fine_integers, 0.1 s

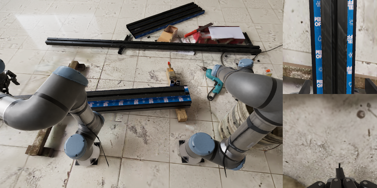R 345 -719 48, -28 -22 -93, 61 -79 0, 2. L 295 702 300, 0 0 -100, 100 6 0, 88. Camera -184 -25 1021, 52 0 -85, -2 -100 -2
34474,-71932,4831,28150,9676,-5236,172,29540,70217,29954,-21526,-22847,62,8759

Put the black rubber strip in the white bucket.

35878,-71796,14604,28375,9409,-5114,45,29534,70195,29936,-21544,-22830,64,8760
